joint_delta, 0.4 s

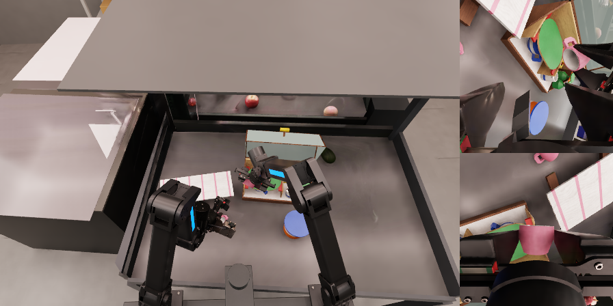R joints 21 138 87 -20 -9 45, 450 -45 223, 24 25 -94, 33 89 33, 50. L joints -24 128 27 66 13 107, 341 62 232, 63 -52 -57, 37 -45 81, 72. Camera -84 30 1219, 57 0 -82, -3 -100 -2

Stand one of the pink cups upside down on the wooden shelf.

R490515398771560370487 L461598559445382550501
